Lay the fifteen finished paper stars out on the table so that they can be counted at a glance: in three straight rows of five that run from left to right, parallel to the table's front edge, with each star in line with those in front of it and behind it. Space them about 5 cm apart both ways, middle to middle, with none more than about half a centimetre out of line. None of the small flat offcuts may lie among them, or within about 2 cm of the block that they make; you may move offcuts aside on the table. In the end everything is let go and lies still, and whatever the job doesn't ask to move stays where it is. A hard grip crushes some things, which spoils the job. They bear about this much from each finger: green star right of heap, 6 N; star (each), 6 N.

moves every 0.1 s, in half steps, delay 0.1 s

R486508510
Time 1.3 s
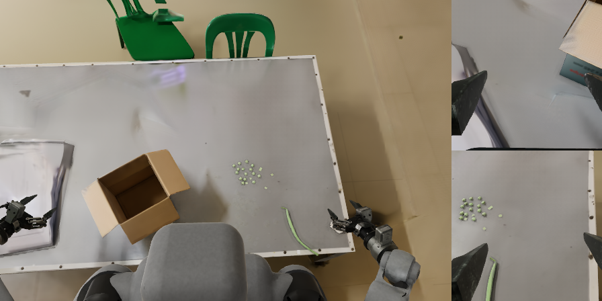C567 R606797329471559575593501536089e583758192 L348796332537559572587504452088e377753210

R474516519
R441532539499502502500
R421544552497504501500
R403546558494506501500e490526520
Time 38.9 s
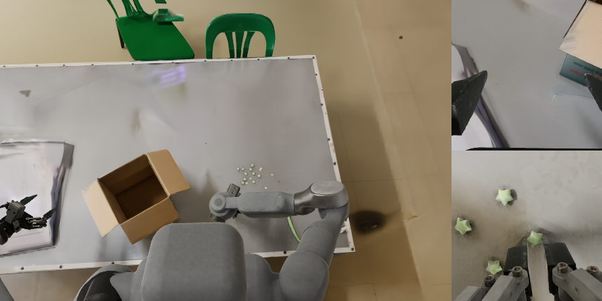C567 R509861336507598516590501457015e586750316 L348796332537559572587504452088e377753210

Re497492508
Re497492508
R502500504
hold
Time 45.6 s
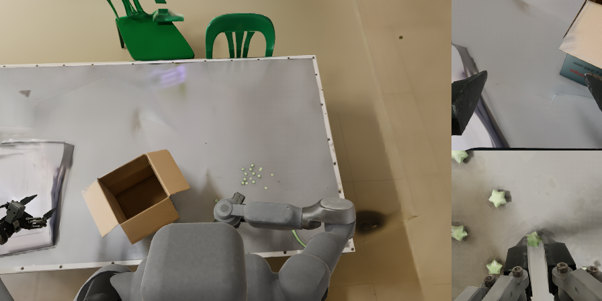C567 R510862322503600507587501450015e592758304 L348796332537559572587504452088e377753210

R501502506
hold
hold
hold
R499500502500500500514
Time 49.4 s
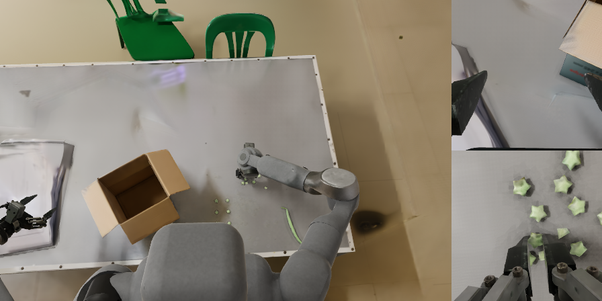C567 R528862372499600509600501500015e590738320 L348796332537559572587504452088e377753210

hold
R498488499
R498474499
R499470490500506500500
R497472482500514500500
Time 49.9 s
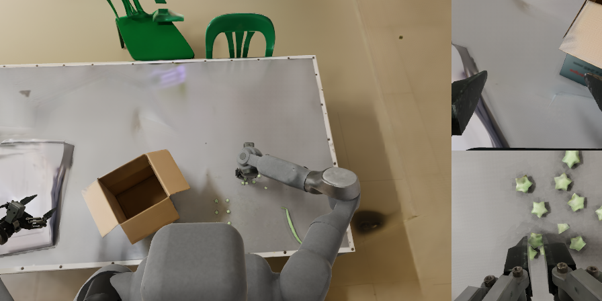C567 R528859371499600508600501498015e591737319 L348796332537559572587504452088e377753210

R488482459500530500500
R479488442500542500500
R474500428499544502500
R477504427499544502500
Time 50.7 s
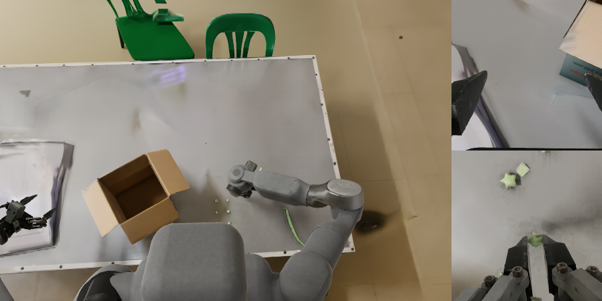C567 R522858352504600508585501448015e595744313 L348796332537559572587504452088e377753210

R494508487499508502500
R497502493
R497500498
R497500501
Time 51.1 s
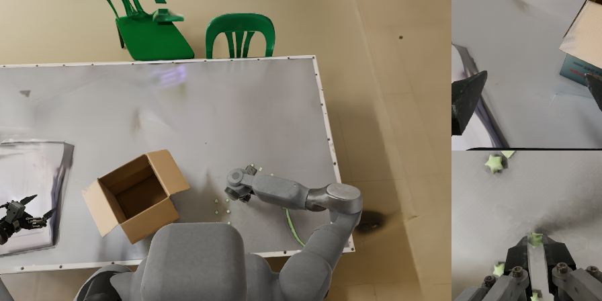C567 R521860349504600507583501444015e594747311 L348796332537559572587504452088e377753210

hold
R497506501
R498512499
R501514498
R502512497
R503508499
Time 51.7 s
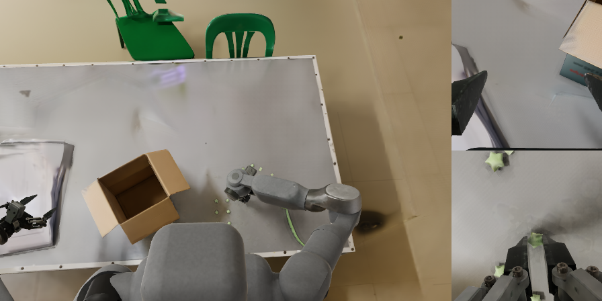C567 R521861349504600507582501443015e594748311 L348796332537559572587504452088e377753210

R501504498
hold
hold
hold
R501502498501500498514
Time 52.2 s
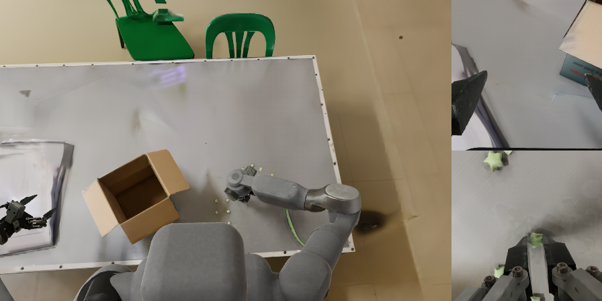C567 R521862349504600507582501443015e594748311 L348796332537559572587504452088e377753210

R500500500500500500514
R501488498500500500510
R502474501
R504468512500508500500
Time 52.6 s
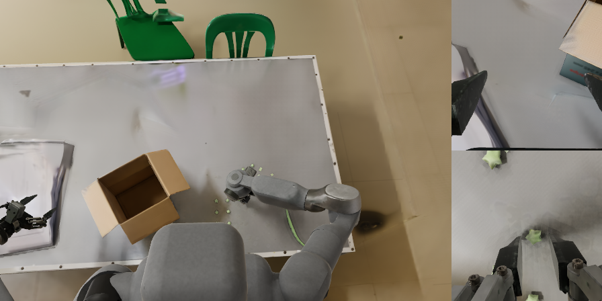C567 R521861348504600507583501444027e594748311 L348796332537559572587504452088e377753210

R505468522502516501500
R510474541503532499500
R513480551500544500500e492518495
R512488560502546501500e485528493
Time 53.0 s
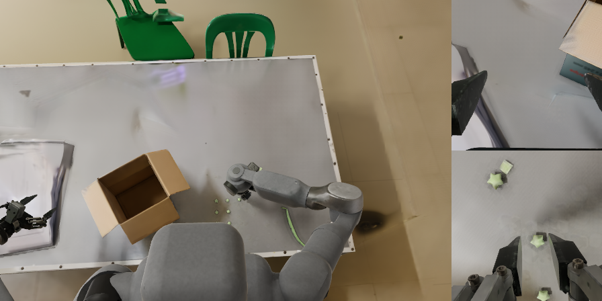C567 R523855355506600506570500428028e594748312 L348796332537559572587504452088e377753210

R512496557502548501500
R510500549500544500500
R510502549500540500500
R508506533500530500500e481528493
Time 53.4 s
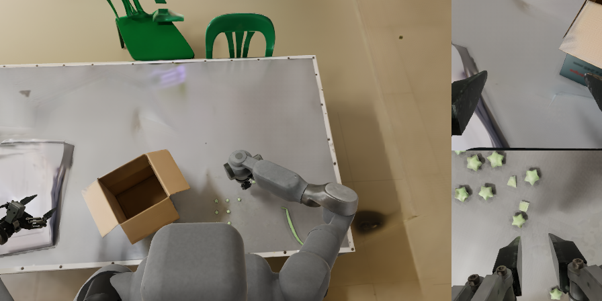C567 R525855365507600505544501410028e590752311 L348796332537559572587504452088e377753210

R506508520500520500500e486530489
R498508503499510502500
hold
hold
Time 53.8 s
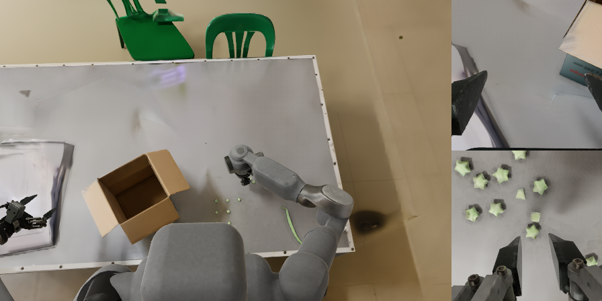C567 R526856367508600504537501407028e588755311 L348796332537559572587504452088e377753210

hold
R501512503
R502526501500504500500
R501530498500504500495
R501524498500502500495
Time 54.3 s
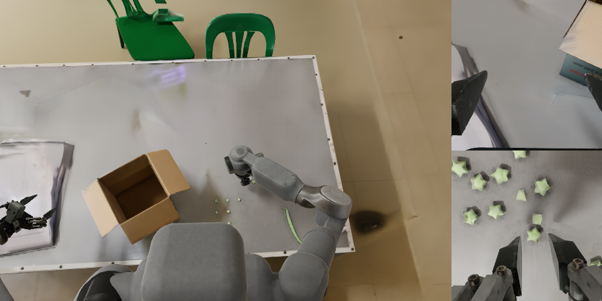C567 R526860367508600504535501406027e587757310 L348796332537559572587504452088e377753210

R499514502500500500495e492518490
R499510502500500500495e493518489
R495506497499500502495
R499504497499500502495
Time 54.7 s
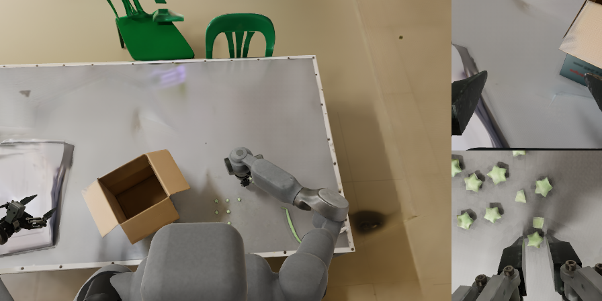C567 R526862367508600504535501406020e586759309 L348796332537559572587504452088e377753210

R500502500500500500495
R502502501500500500495
hold
hold
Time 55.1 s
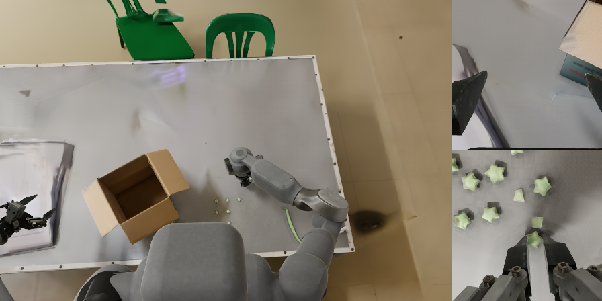C567 R526862368508600504535501406015e586759308 L348796332537559572587504452088e377753210

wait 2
R500488500
R500474500
R497468482500492500500
R496468465500484500500
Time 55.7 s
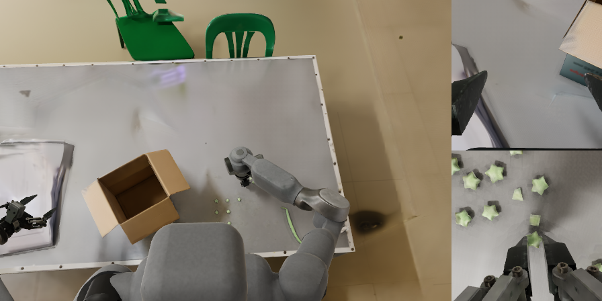C567 R525859366507600504537501407015e588758308 L348796332537559572587504452088e377753210

R491482419500468500500
R487492388500456500500
R484506375498454499500
R485512385500458500500
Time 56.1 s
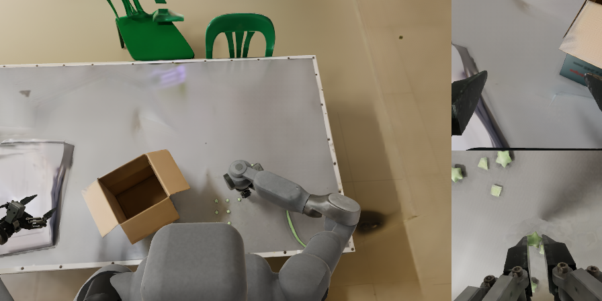C567 R523857348506600506560501420015e595756304 L348796332537559572587504452088e377753210

R491516416499470502500
R496518441497482501500
R500510477500492500500
R500504488
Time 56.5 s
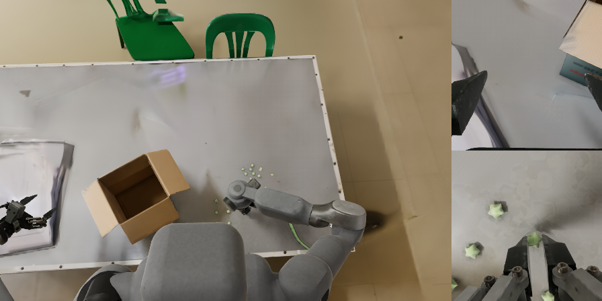C567 R522860336505600507571501429015e598756300 L348796332537559572587504452088e377753210

hold
Re500494507
Re500494507
R502504501
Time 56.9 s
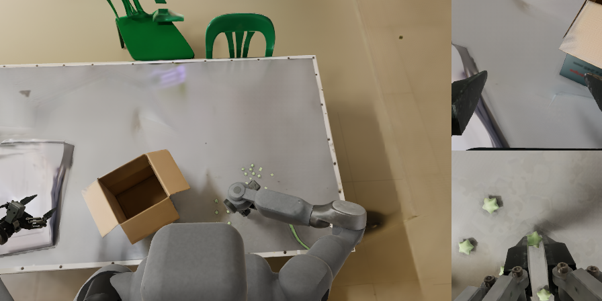C567 R522860336505600507571501430015e598756300 L348796332537559572587504452088e377753210

R502512501
R500514500
R499512497e493492515
R497508498e495492516
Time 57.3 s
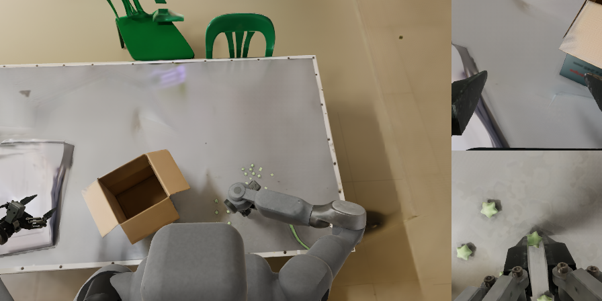C567 R522861336505600507571502430015e598756300 L348796332537559572587504452088e377753210

R502502504
hold
hold
R500500500498500499513
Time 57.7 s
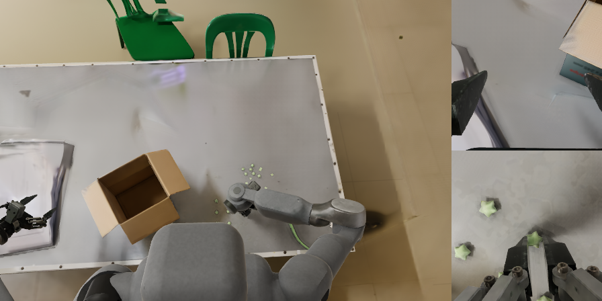C567 R522862336505600507571501430015e598755302 L348796332537559572587504452088e377753210

R500500500498500499513
R498488499500500500510
R499476497
R503468518500494500500e505472519
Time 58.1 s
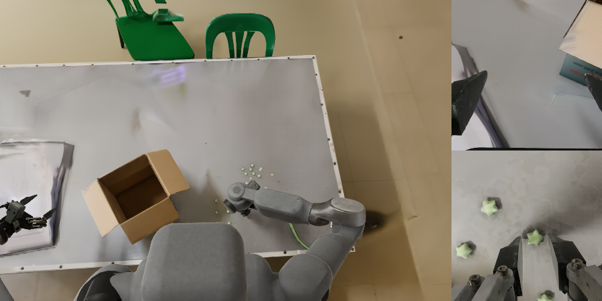C567 R522860336505600506571501430027e598753303 L348796332537559572587504452088e377753210

R507466542500490500500e503466525
R517470586503478499500
R527480611501470498500
R529488628503470499500
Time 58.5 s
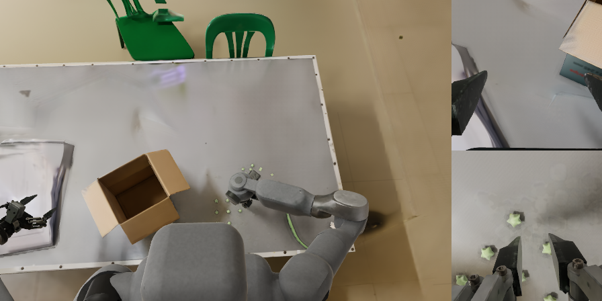C567 R524855349504600506582500443028e597748308 L348796332537559572587504452088e377753210

R525490631503470499500
R524496621503474499500
R522502613503476499500e467500527
R518510577501482498500e471510517
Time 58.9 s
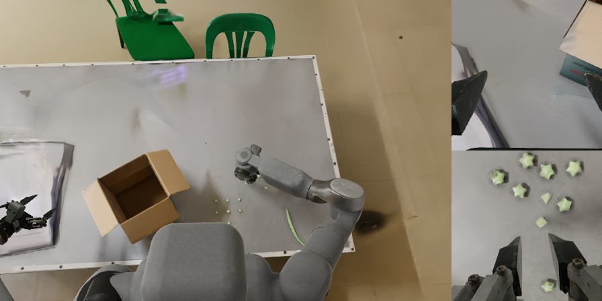C567 R529855372502600508593501463028e593745314 L348796332537559572587504452088e377753210

R507512549500492500500
R502508520
R502500508
hold
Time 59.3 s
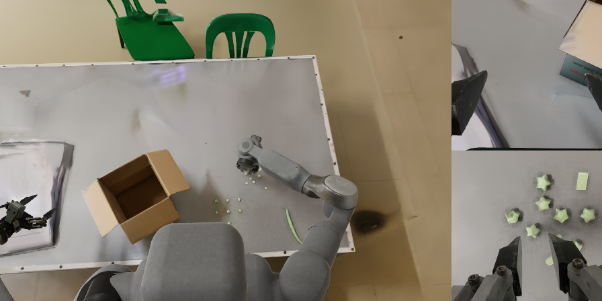C567 R530856378502600508594501466028e590746316 L348796332537559572587504452088e377753210

hold
R499512502
R499526502
R500530496498500499495
R501528494498498499495
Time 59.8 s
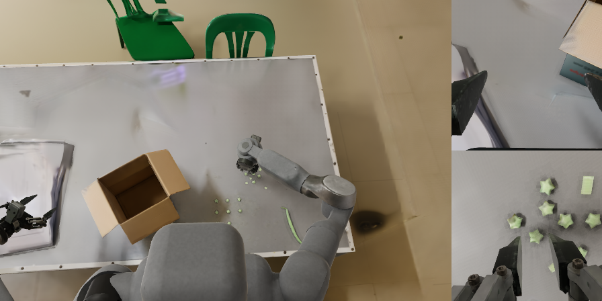C567 R530859379502600508594501466027e589747316 L348796332537559572587504452088e377753210

R499518497500498500495
R500512496500500500495
R500508496500500500495
R499506497498500499495
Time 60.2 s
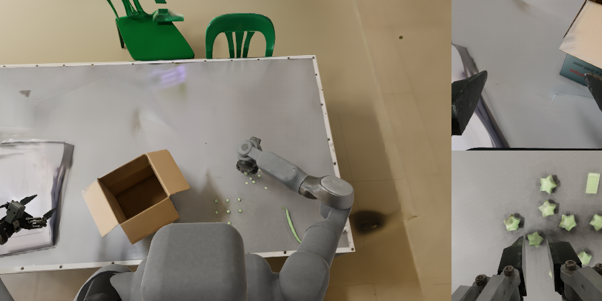C567 R530862379502600509594501467020e588748316 L348796332537559572587504452088e377753210

R501506498498500499495
R499504497500500500495
R501502498
R500502496
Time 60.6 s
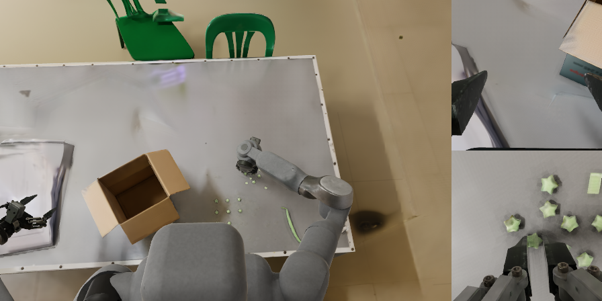C567 R529862379502600508594501466015e588748316 L348796332537559572587504452088e377753210

R502502497
R502502497
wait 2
R501488498
R501476498
R496470483
R491470469502498501500
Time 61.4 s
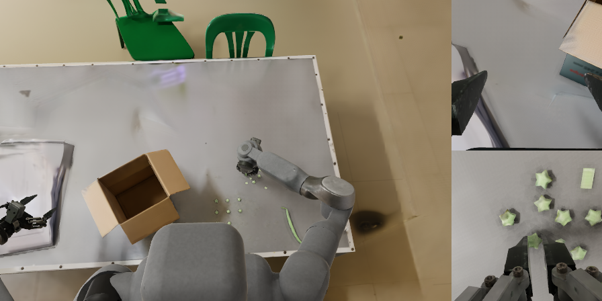C567 R530860377502600508594501466015e590747315 L348796332537559572587504452088e377753210

R486480428500494500500
R483488395500492500500
R479496374499488502500e542516451
R480498372497488501500e539520449
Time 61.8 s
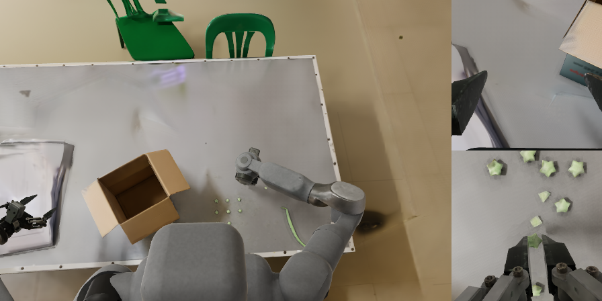C567 R528857362502600509595501470015e596747310 L348796332537559572587504452088e377753210

R479502374496492502500
R476502379499492502500
R485508385500490500500
R483510388499490502500
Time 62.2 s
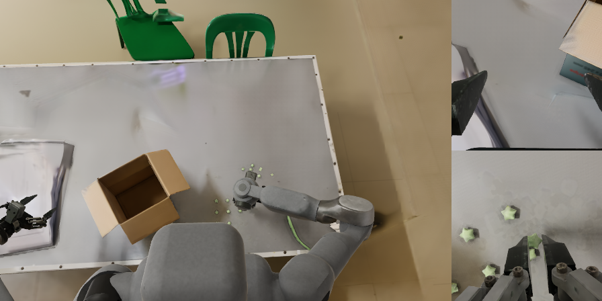C567 R524857336502600509597501477015e602750301 L348796332537559572587504452088e377753210

R490512418497494501500
R493512446
R497506482
R498500492
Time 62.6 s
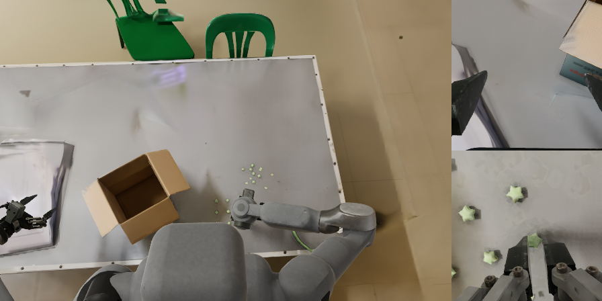C567 R523860324501600508598501479015e604752298 L348796332537559572587504452088e377753210

R499498502
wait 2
R501506503
R501512503
R497514501
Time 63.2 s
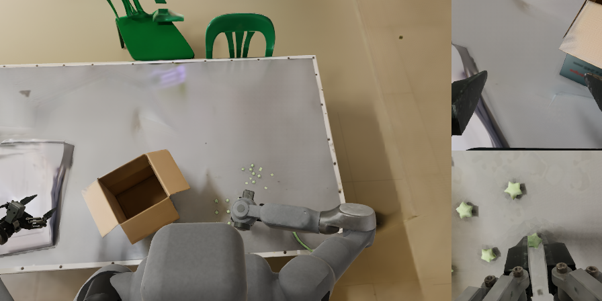C567 R523861324501600508598501479015e604752297 L348796332537559572587504452088e377753210

R497512498
R497506501
hold
hold
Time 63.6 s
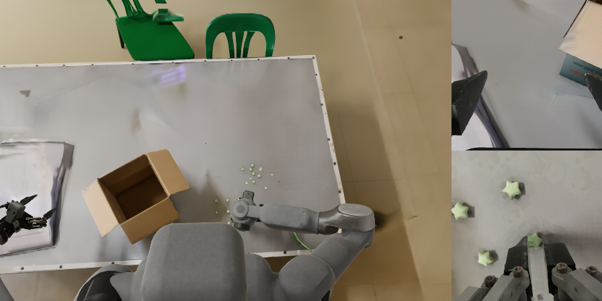C567 R523862324501600508598500479015e603753297 L348796332537559572587504452088e377753210

hold
R497500501500498500514
R497498501500498500514
R499486502500500500510
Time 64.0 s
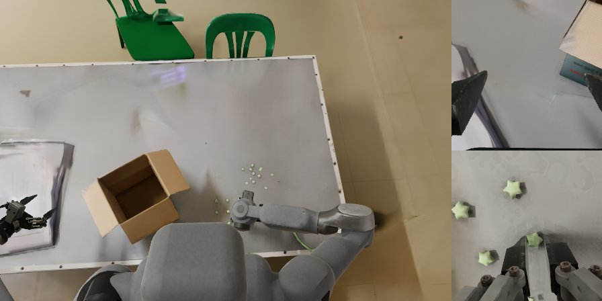C567 R523862324501600508598500479021e603753298 L348796332537559572587504452088e377753210

R499474502
R501468524502498501500
R504468547
R509472592502496501500
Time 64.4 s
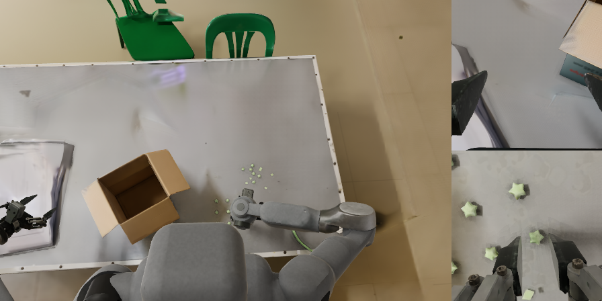C567 R522858326501600508598501481027e603751299 L348796332537559572587504452088e377753210

R512480625501494498500
R511484648503494499500
R508486646504494500500
R514492645503494499500
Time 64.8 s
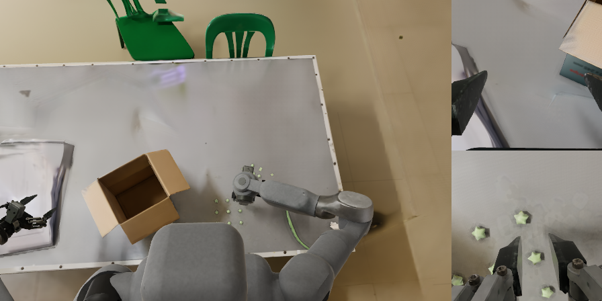C567 R524855348500600507599501487027e600747306 L348796332537559572587504452088e377753210

R510496643503494499500
R512500637503496499500
R511502622503496499500
R509506588
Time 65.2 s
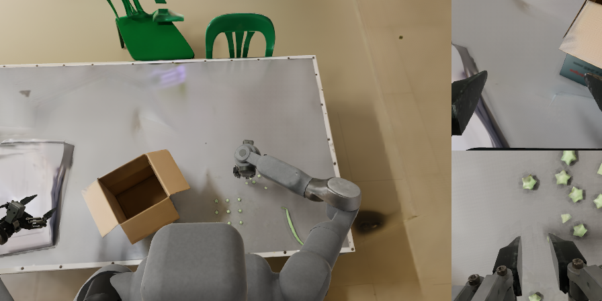C567 R526855377499600508600501493027e591745315 L348796332537559572587504452088e377753210

R506506558500500500500
R503504525
R504500512
hold
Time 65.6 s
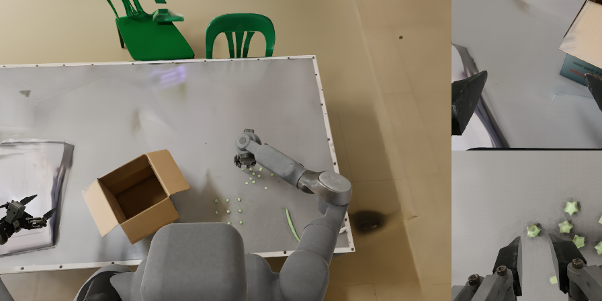C567 R527856384500600508600501493027e586745319 L348796332537559572587504452088e377753210

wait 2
R499512502
R499526502
R500530496500498500495
R501528494498498499495e491490511
